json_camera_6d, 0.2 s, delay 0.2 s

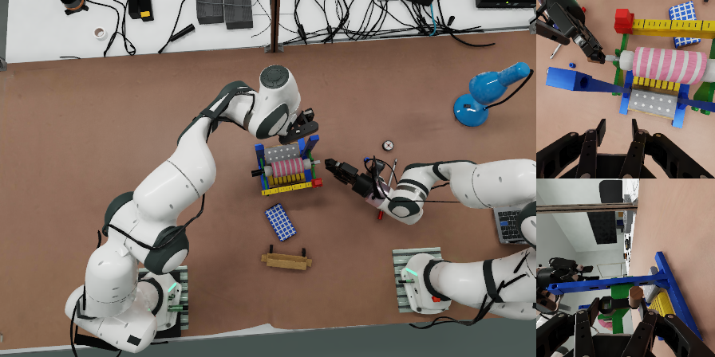R 228 -53 1079, -83 -54 18, 4 26 97, 64. L 102 -170 1019, 25 22 94, -92 37 16, 45. Camera 1203, 0 -14 -99
{"right": {"position": [0.228, -0.053, 1.079], "rotation": [0.563, -0.804, 0.190, 0.042, 0.257, 0.965], "gripper": 0.064}, "left": {"position": [0.102, -0.170, 1.019], "rotation": [0.308, 0.904, -0.297, -0.917, 0.365, 0.160], "gripper": 0.045}}

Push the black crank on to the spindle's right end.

{"right": {"position": [0.220, -0.061, 1.071], "rotation": [0.569, -0.800, 0.190, 0.019, 0.244, 0.970], "gripper": 0.023}, "left": {"position": [0.100, -0.170, 1.021], "rotation": [0.293, 0.914, -0.279, -0.925, 0.345, 0.159], "gripper": 0.045}}
